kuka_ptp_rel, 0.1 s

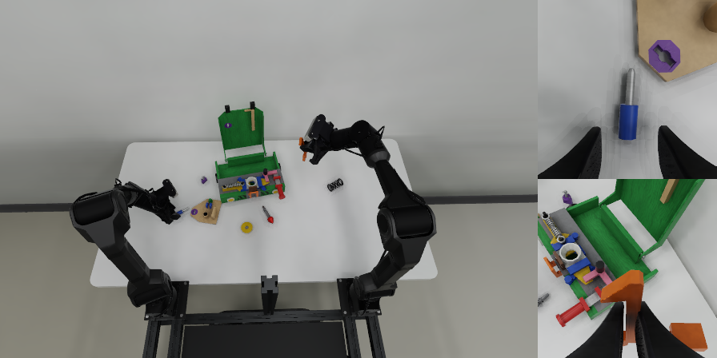R joints 7 99 -83 42 55 -79, 412 -137 269, 37 60 -71, 90 -42 11, 7. L joints 20 108 -47 -36 38 105, 293 329 28, 12 -34 -93, -82 -56 10, 35. Camera -126 -9 991, 50 -1 -87, -2 -100 1

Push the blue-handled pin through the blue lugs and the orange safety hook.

R: GRIP(0.0)
L: PTP_REL {A1 -0.20, A2 0.54, A3 0.02, A4 -0.51, A5 -0.50, A6 0.44}
L: GRIP(35.6)
